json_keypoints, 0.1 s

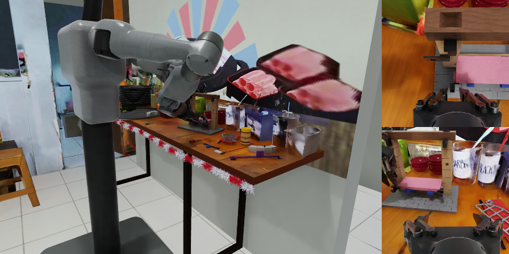R 480 -104 92, 80 34 -50, 39 -92 1, 89. L 540 110 83, 26 7 -96, 26 -96 0, 25. Camera -308 -1114 399, 57 78 -25, 81 -58 1
{"right": {"points": [384.1, -144.8, 152.4, 458.3, -54.1, 91.9, 501.4, -154.6, 93.0]}, "left": {"points": [509.1, 101.4, 198.6, 546.4, 88.3, 83.0, 534.5, 131.8, 83.0]}}

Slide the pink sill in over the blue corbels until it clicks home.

{"left": {"points": [498.1, 79.1, 212.5, 551.5, 64.3, 102.4, 537.0, 118.4, 102.3]}}
